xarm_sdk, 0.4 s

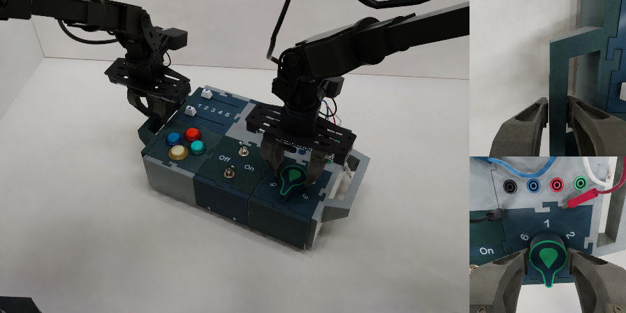R 300 -77 106, -1 -1 -100, -46 -89 1, 42. L 463 166 82, 10 -4 -99, -41 -91 0, 14. Camera -129 -13 617, 67 4 -74, 4 -100 -2
right.set_servo_cartesian([300.0, -77.2, 106.2, 179.2, 0.5, -27.3])
right.set_gripper_position(510)
left.set_servo_cartesian([463.1, 166.0, 82.0, 180.0, -6.0, -24.4])
left.set_gripper_position(174)

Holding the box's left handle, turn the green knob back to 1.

right.set_servo_cartesian([300.6, -77.0, 107.0, 179.7, 0.3, 25.4])
right.set_gripper_position(343)
left.set_gripper_position(0)
